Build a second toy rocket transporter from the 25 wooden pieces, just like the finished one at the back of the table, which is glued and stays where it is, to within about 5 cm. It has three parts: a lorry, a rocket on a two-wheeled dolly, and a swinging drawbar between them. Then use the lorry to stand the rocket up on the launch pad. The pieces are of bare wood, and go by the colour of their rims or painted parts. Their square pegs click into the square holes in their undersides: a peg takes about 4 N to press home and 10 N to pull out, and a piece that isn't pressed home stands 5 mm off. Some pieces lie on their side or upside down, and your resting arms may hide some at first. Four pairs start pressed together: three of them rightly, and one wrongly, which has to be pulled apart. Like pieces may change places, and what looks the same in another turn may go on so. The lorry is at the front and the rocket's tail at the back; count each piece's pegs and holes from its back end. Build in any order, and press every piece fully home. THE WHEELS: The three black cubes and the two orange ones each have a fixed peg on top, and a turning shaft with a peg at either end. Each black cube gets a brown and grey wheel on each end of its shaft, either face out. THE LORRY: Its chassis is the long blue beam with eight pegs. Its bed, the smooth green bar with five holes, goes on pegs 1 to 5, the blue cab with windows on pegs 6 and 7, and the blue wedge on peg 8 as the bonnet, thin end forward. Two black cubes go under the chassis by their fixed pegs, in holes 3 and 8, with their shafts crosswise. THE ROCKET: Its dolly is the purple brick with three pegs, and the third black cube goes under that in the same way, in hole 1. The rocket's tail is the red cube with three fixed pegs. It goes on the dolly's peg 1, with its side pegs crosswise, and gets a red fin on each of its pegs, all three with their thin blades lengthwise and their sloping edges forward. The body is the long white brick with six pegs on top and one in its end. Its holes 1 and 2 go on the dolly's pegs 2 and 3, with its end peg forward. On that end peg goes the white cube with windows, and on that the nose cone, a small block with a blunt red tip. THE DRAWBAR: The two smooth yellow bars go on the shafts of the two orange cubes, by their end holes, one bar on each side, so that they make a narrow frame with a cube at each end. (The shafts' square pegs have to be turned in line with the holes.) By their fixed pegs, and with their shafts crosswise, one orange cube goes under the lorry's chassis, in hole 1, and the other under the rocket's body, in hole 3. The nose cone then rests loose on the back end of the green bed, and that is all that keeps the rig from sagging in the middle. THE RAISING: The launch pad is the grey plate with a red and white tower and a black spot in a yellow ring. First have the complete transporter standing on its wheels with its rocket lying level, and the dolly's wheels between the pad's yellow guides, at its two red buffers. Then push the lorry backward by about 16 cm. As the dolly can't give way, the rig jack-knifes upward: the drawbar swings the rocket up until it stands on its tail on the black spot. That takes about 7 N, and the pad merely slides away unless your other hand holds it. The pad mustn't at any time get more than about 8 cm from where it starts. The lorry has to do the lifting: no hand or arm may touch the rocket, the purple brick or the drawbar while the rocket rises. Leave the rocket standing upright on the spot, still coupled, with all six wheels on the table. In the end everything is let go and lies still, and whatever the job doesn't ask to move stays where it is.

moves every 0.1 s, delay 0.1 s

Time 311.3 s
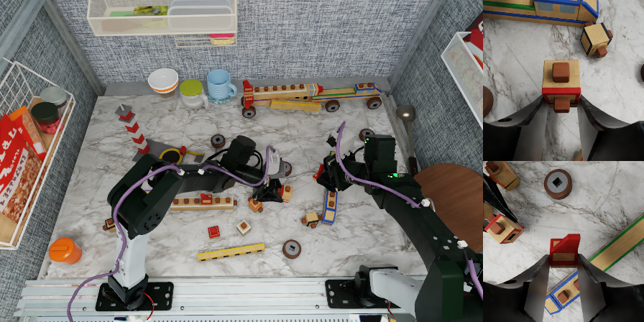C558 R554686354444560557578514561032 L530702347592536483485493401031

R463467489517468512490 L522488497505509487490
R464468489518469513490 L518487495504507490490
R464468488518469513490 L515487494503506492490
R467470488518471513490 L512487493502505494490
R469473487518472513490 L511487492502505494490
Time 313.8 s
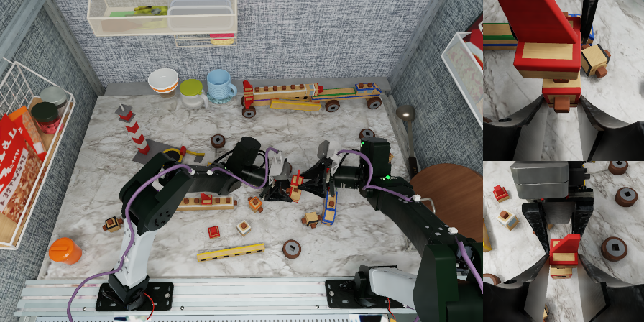C558 R537679346408528526527501596032 L536700346594526477477499403031

R496497494501496503490 L500496502
R496497494501496503490 L500496502
R497498495501497502490 L500496502
R498498497501498502490 L500496502
R498498498 L500496502
R499498499 L500496502
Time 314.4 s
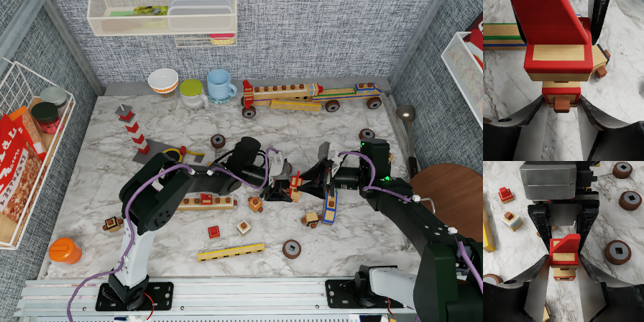C558 R536679345406526524525501597032 L537700346594526477477499403031

R499498499 L500497502
R499498499 L499498501
R499499499
hold
hold
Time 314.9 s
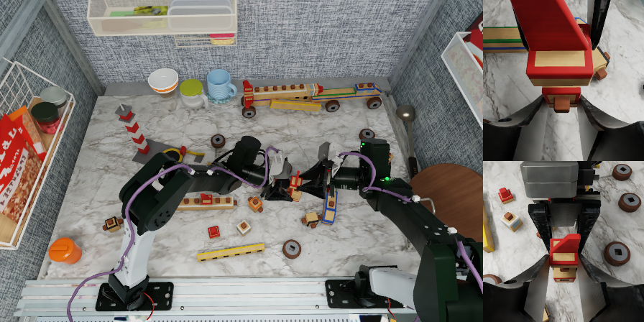C558 R536679345406525524525500597032 L537699346594525477476499403031

R499499498
R499499498
R499499498
R500502498 L499502500
R501504498500500501490 L499505500501500499490
R502505498 L499505500
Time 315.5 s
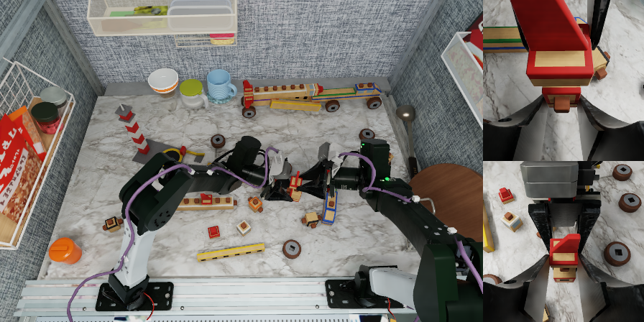C558 R536679345406525524524500597032 L537699346594526477476500403031

R502505500 L499508500
R502505501501500501490 L499511500
R501506501 L499513499
R501507501 L498515499
R501505501 L498513499
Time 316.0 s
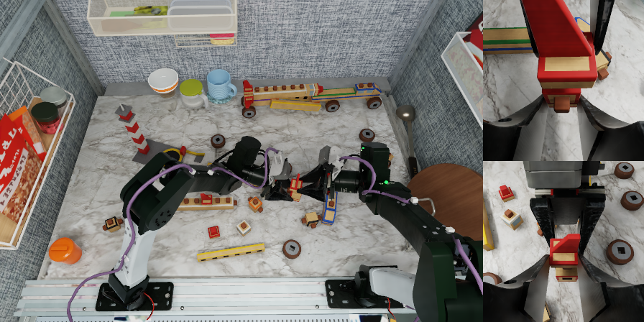C558 R536682344406524524524500597032 L537700346594525477476501403031

R501502502 L498511498
L497510498
L497509498
L497510498
L497510498
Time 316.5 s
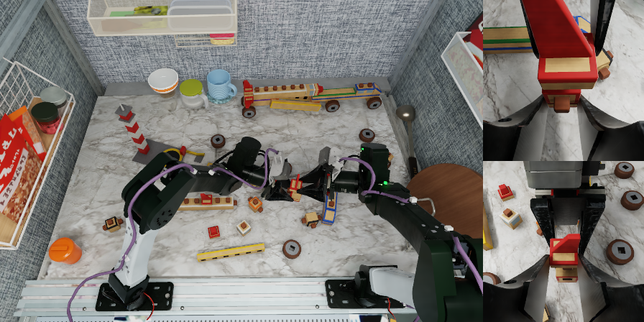C558 R536682345406524524524499597032 L537700346594525477476501403031

L497510498
L497510498
L497510498
L497510497
L497508498
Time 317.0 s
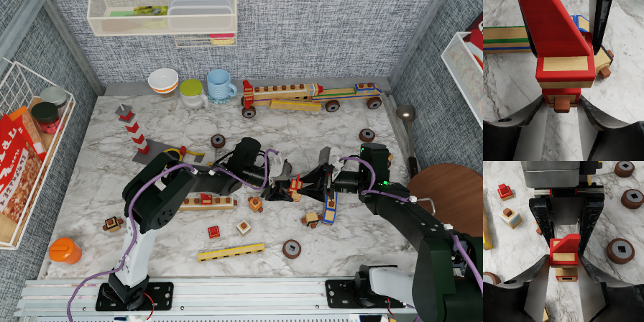C558 R536683345406524524524500597032 L537702346594525477476501403031

L498504499
L499502500
L499502500
L499502499
L499502499
L499502499
L499502499
L499502499
L499502500
L499502500
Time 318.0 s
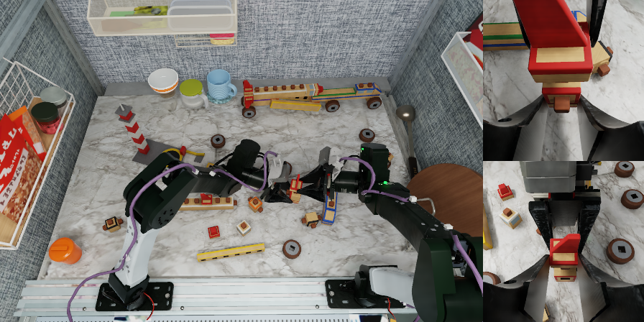C558 R536683345406524524524500597032 L537702346594524477476502403031

L499502500
R501502500502501500490
R503505500503501499490
R503507500503501499490
R502508499
R501507499
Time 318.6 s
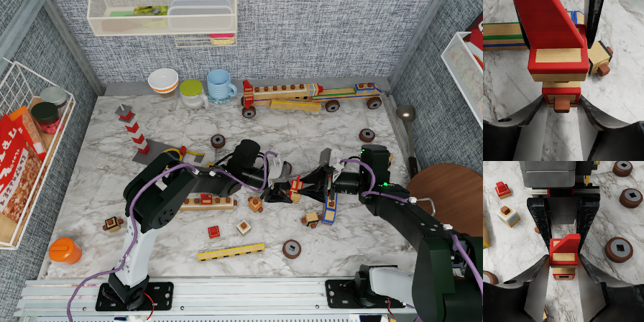C558 R537684345406524525525498597032 L537702346594524477476502403031

R501508499
R501506500
R501505500
R500503500
R500503499
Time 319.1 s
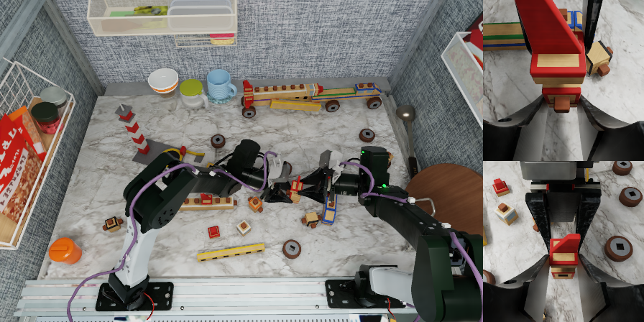C558 R537685345406524525525497597032 L537702346594524477476502403031

R500503499
R500503498
R500503498
R500503498
R500503498
R500503498
R500503498
R500503499
hold
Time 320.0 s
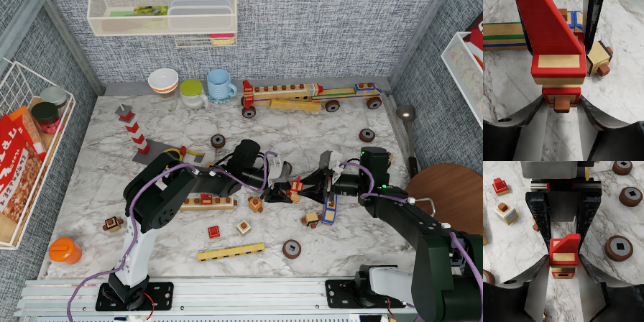C558 R537685345406524525525497597032 L537702346594524477476502403031

hold
hold
hold
R501502500
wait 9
R500504500498500500490
R500509500496500500490
R500510500495500500490
R500509500496500500490
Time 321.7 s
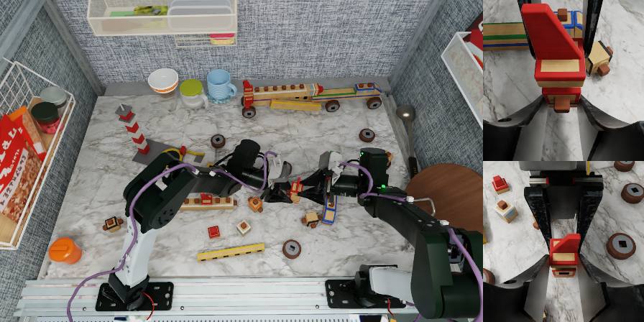C558 R537688345406525524525500597032 L537702346594524477476502403031

R500508499497501499490
R501510498496502498490
R502515497495503497490
R503519496493504497490
R504522496492505496490
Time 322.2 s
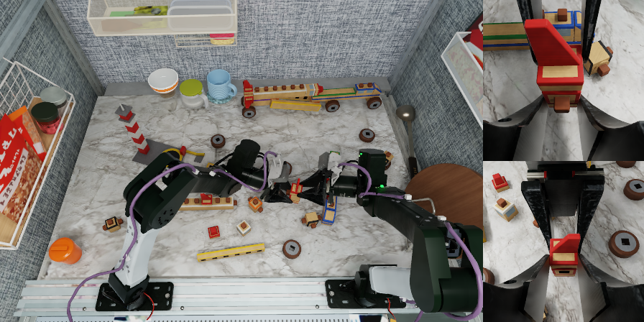C558 R537689345406525524525500597032 L537702346594524477475502403031

R505525495490505495490
R506527494489506494490
R507530493487507493490
R507534492485508493490
R508539491484509492490
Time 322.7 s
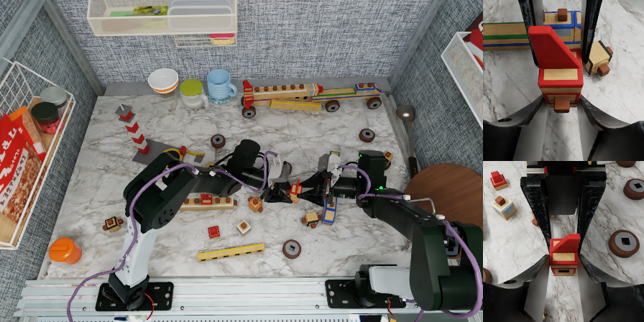C558 R537690345406524525525499597032 L537702346594524477476501403031

R508538491484509492490
R508537491484508491490
R509536492485508491490
R509536492485508491490
R507528494488507492490
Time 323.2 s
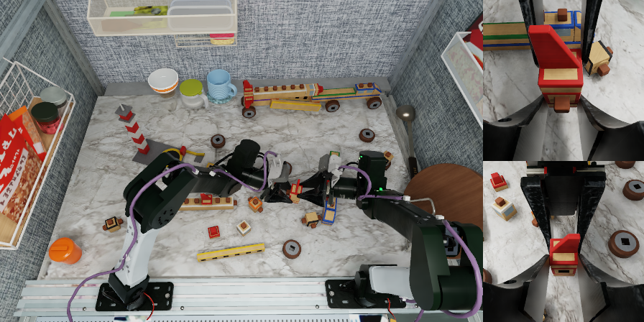C558 R538690345406523525525498597032 L537702346594524477475502403031

R505520495491505494490
R504512497494504495490
R502506498496502497490
R500498500499501498490
R498491501502499500490
R499492501
R499492501
R499492501
R498492501
R498492501
R498492501
R499492501
R499492501
R499492501
R498492501
R498492501
R498492501
R499492501
R499492501501500499519
R499492501501500499519
R499492502501500500518
R499492504
R499493504
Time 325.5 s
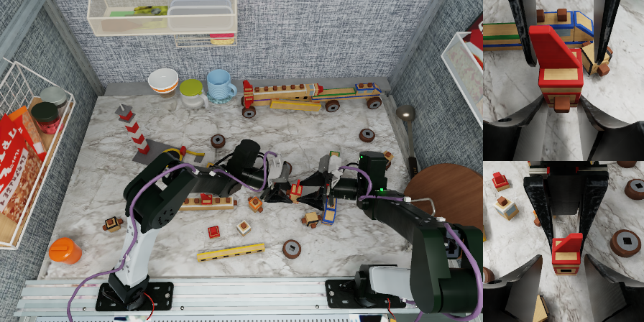C558 R538690344406524525525499597049 L537702346594524476475502403031

R499493504
R499493504
R499493504 L499486500
R499493504 L498472501
R499493504 L489461506501494500490
R499493504 L480451511501489500490
R499493504 L478446514504486498490
R504493503 L477437518507484496490
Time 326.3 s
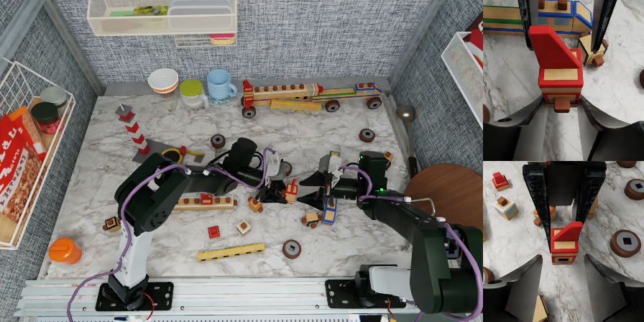C558 R538689344406523525525499597049 L529702346593532483484492402031

R508494501 L479430520510484493490
R511497499 L481429519512485492490
R512499495 L479429520513484492490
R511499493 L477430519513484492490
R509497492498497502500 L478433517512484492490
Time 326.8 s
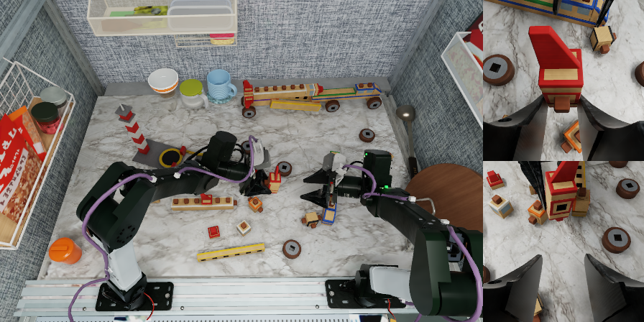C558 R541688345407524527527496596049 L518692350593537501504492400031

R508496492498497502500 L476433516512484492490
R507496491498497502500 L475433515513483492490
R506497490497497502500 L475435514513484492490
R499493493496495501500 L473434513513484492490
R492488496496494500500 L472434513513483492490
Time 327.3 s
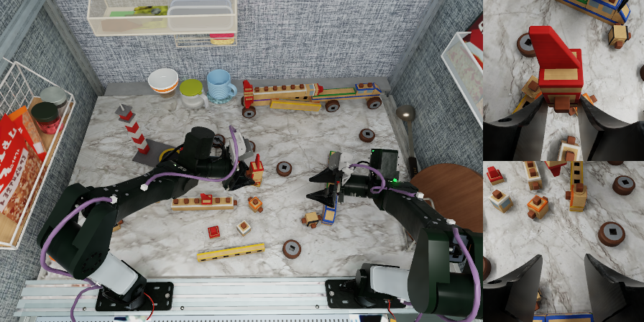C558 R544686345407526527526495596049 L504681353589540524528495404031

R488486498495493499500 L472437511512484492490
R477487501493492497500 L472439509512484492490
R468489505491492495500 L472440507512485493490
R462490509490493493500 L471442506512484493490
R473496507490496494500 L481447506512489493490
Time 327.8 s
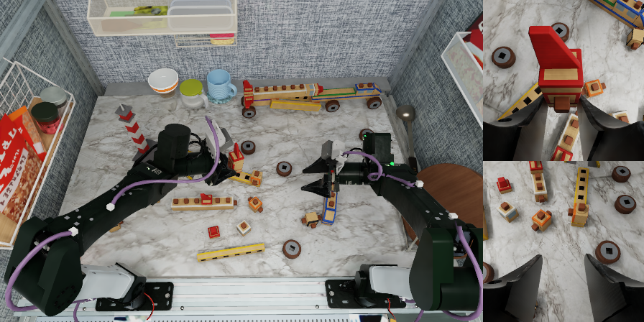C558 R537678348406528518516494598049 L491672354581541541546497411031

R474500510491498493500 L480448505512488493490
R471503511491499492500 L478448504512488493490
R462503513491497491500 L473445504513486493490
R469503510493498492500 L480445504514489492490
R471505512494500493500 L479445503515488492490
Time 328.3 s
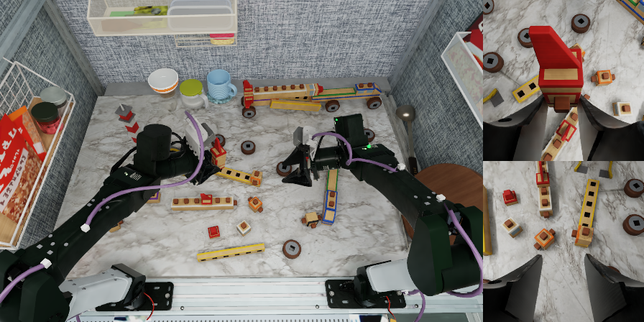C558 R523674351407536508508497600049 L480666354572543554561498421031

R470508512494501492500 L478448502514488493490
R461507513495499492500 L472446501514486493490
R468507512496499494500 L479448502514489493490
R469507512497500494500 L479446501515488493490
R468508512498501494500 L479446500514488493490
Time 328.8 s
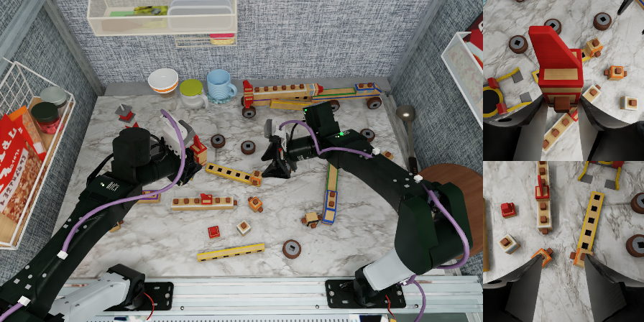C558 R510673355410543503504500600049 L469661352562543566573499432031

R459508514498500494500 L473442500515485493490
R465508509498499495500 L479441502517488493490
R466509510499500495500 L479437501518488493490
R466509511499501495500 L478435500518488493490
R458508511500501495500 L473432499519486493490
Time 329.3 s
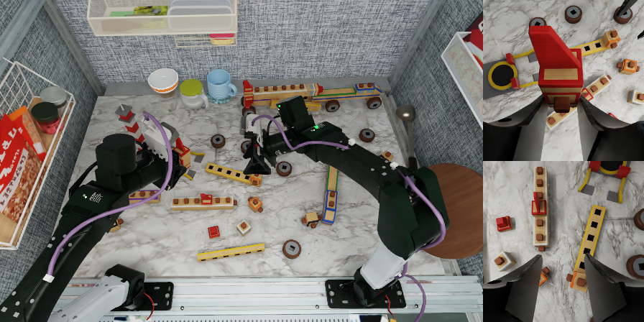C558 R496674358412548501501501600049 L457658348548547574584500446031

R465509506499500496500 L480434501520489493490
R466512505499501496500 L480434499520489493490
R465511507499502497500 L479437497519488494490
R457510508500502497500 L473435495519485494490
R463510505 L480438498520488494490
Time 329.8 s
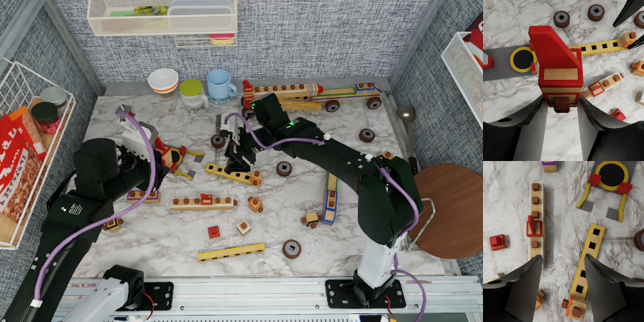C558 R483675359414551499499501600049 L448654345536546581591501459031

R463511503500501498500 L479436496520488494490
R463511505501502498500 L478438495520488494490
R456510507 L473436493520485495490
R463511504 L480440495520488495490
R463513500501501499500 L481441493521489496490
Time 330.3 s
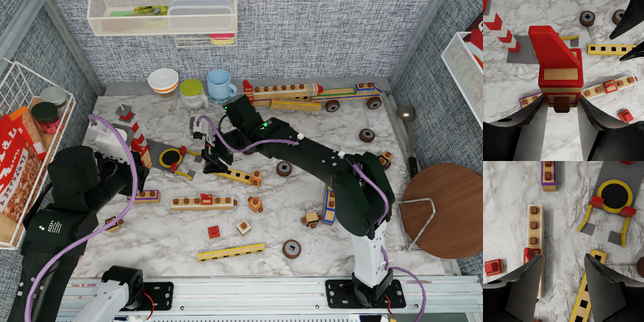C558 R468677359415552498498501600049 L437648340521544587597502476031

R463514501 L480441492521488496490
R455513502 L475440490521486496490
R463513501 L481440493521489496490
R463516498 L482441492522489497490
R463517498500502500500 L482443491521489497490
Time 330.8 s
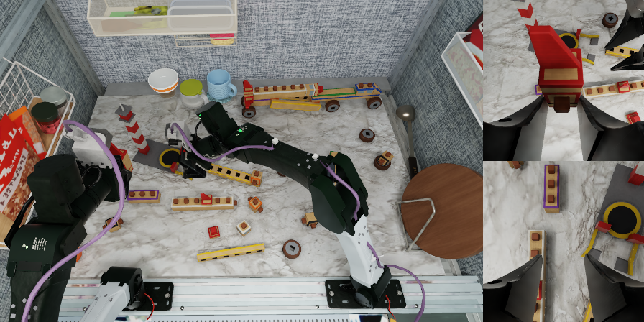C558 R454680356415553497497501600049 L429644335507543590600502491031

R456517499 L478442488522487498490
R464516498501501501500 L482442491522489498490
R465520495 L483443490523490499490
R465521494501502502500 L484445489522490499490
R460519496501502503500 L481444488522488499490
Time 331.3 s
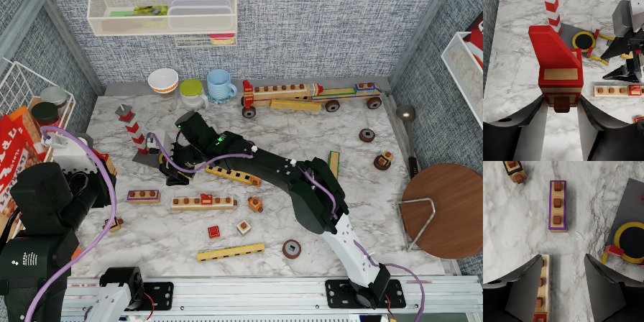C558 R441685354415553496496501600049 L421642330493542591600503506031

R467517497501502503500 L487444491523492500490
R470518496 L493450495522495501490
R475516497501502502500 L497457498522498501490
R476513500501503503500 L500460500521499502490
R477513499501502503500 L499463501521499501490
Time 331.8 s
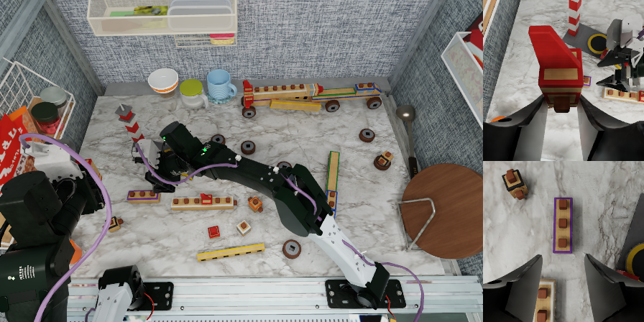C558 R431690351414551496496501600049 L415640326482540590598502519031

R482512499501502502500 L501465504519501502490
R485512501 L502463505519501501490
R488512502 L504460507520502502490
R488512504502502502500 L505460507520503502490
R488513503 L504460507520503502490
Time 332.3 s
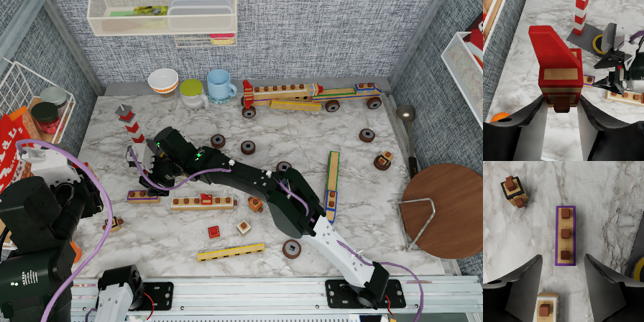C558 R427693349414551496496502600049 L414641325479539590598501522031

R488514502 L504459507520503502490
R488514501 L504458507520503502490
R489511501 L505458507520503502490
R490508502 L505458507520503502490
R492506503 L505458507520503503490
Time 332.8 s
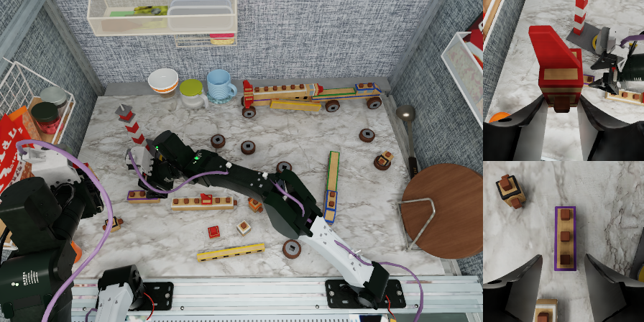C558 R425696349414551496497502600049 L414641325479540589598501522031

R493504503 L504458507520503502490
R493505503 L504458507520503502490
R493505502 L504458507520503502490
R493505502 L505458507520503503490
R494506502 L506458508520504503490
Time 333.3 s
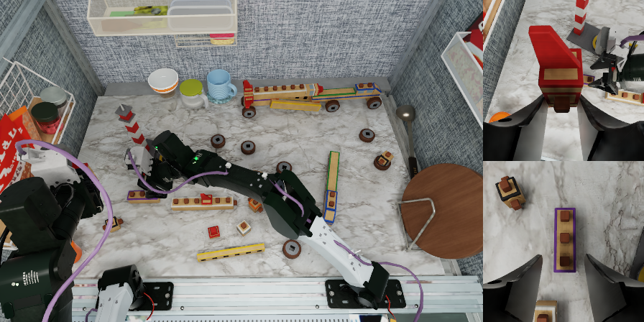C558 R425696349414550496497501600049 L414641325479540589597501522031

R494506502 L505458507520503503490
R494506502 L504458507520503502490
R494506502 L504458507520503502490
R494506502 L504458507520503503490
R495506501 L504458507520503503490
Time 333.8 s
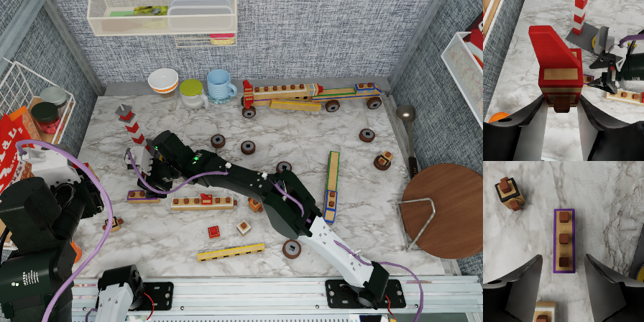C558 R425696350413550497497501600049 L414641325479540589598501522031

R495506501 L505458507520503503490
R495505501 L504458507520503503490
R496505501 L504458507520503503490
R496505501 L504458507520503503490
R496505501 L504458507520503503490
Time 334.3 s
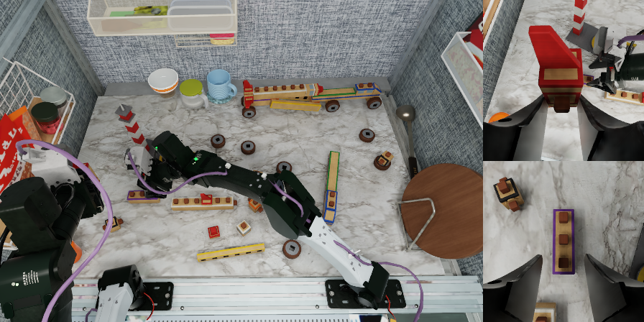C558 R424696350413550497497501600049 L414641325480540590598501522031

R496505501 L504458507520503503490
R496505501 L504458507520503503490
R496505500 L504458507520503503490
R497503500 L504458507520503503490
R498500500 L504459508519503503490
R499497501 L503462510517503502490
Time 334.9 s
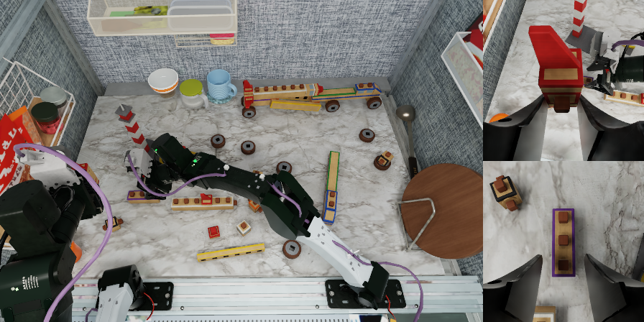C558 R424698350414550498498501600049 L414640324480537591598501521031

R499496502 L501467510514502502490
R499496501 L501470510513501502490
R499496501 L500471509513501502490
R500497501 L499471509512500502490
R500498501 L498471508512499502490
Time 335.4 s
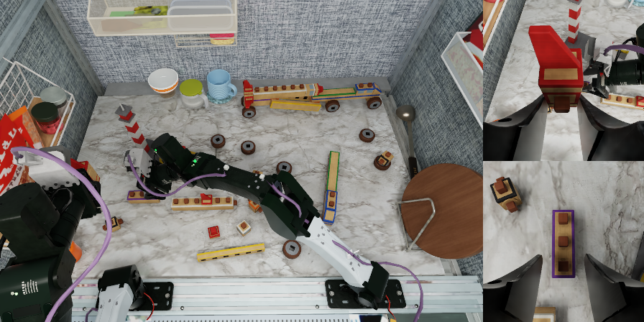C558 R423698350413550498498500600049 L416638324482533593598500519031

L498472508512499502490
R500498501 L497472508512499502490
L497472508512499502490
L497472508512499502490
L497472508512499502490
R500498501 L496472508512499502490
L496472508512499502490
L497472508512499502490
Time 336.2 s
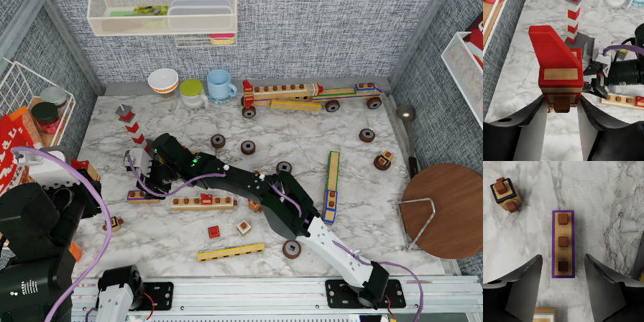C558 R423698350413550498498500600049 L416638324482533593598500519031

L499472508512500503490
R500500500 L500500500500500500490
L500500500
hold
L498495502
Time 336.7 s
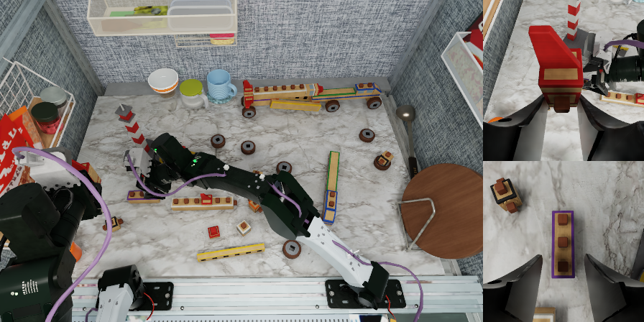C558 R423698350413550498498500600049 L416640324483536592598499518031

L498491504504499501490
L497489505505499501490
L498489506506499501490
L497488506506499501490
L497488506506499501490
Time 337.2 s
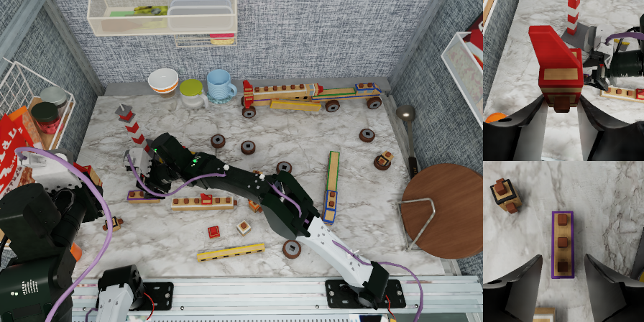C558 R423698350413549498498500600049 L416641323483538591598499519031

R503496500 L497488506506499501490
R506492500 L498488506506499501490
R504495500 L498488507506500501490
R503498500 L498488507506500501490
R502501500 L498488507506500502490
R501502500 L499488507506500502490
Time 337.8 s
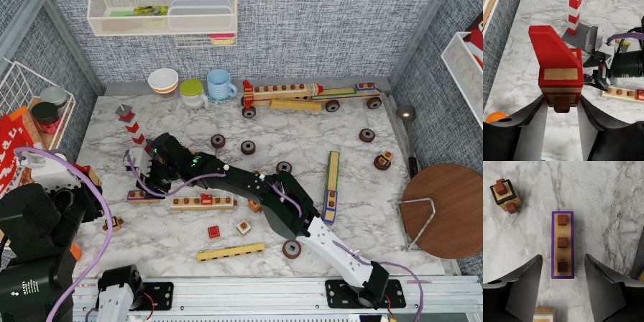C558 R423697350413549498498500600049 L416641323482538591598499519031

R501502500 L499488507506500502490
R501502500 L498488507506500502490
R502502500 L497488506506499501490
R502502500 L496488506506499501490
R502503500 L496488506506499502490
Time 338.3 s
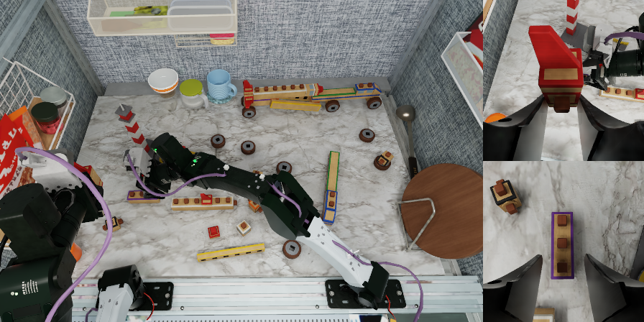C558 R423697350413549498498500600049 L416641323483538591598499518031

R502503500 L497488506506499502490
R502503500 L499488507506500502490
R502503499 L499488507506500502490
R502503499 L498488507506500502490
R502503500 L497488506506499502490
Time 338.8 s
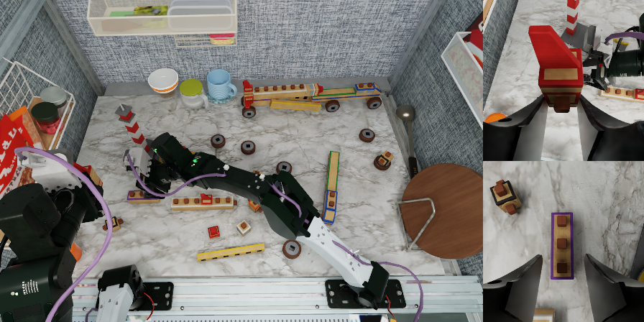C558 R423697350413549498498500600049 L416641323484538591598499518031

R502503499 L496488506506499502490
R502503499 L497488506506499502490
R502503499 L497488506506499502490
R502503499 L497488506506499502490
R502503500 L497488506506499502490
R502503499 L497488506506499502490
R502503499 L497488506506499502490
R502503500 L496488506506499502490
R502503500 L496488506506499502490
R502503500 L497488506506499502490
R502502499 L497488506506499502490
R502503499 L497488506506499502490
R502503499 L497488506506499501490
R502503499 L497488506506499502490
R502503499 L497488506506499502490
R502503499 L498488507506499502490
R502503500 L497488507506499501490
R502502500 L497488507506499501490
L496488506506499501490
L497488506506499501490
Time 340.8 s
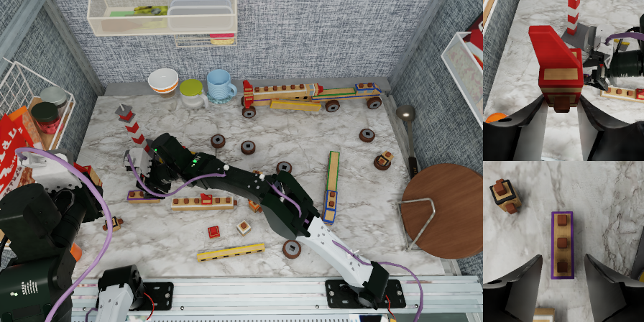C558 R423698350413549498498500600049 L416641323483538591598500519031

L498488507506500501490
L499488507506501501490
L500488507506501501490
L499488507506501501490
L500488507506501502490
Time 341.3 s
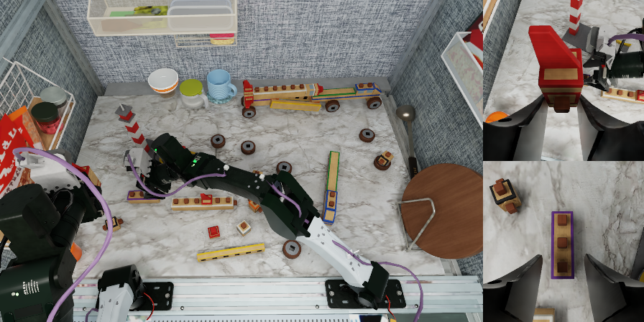C558 R423698350413549498498500600049 L415641323482538591598499520031

L500488507506501502490
L500488507506501502490
L499488507506500502490
L497488507506499502490
L497488507506499502490
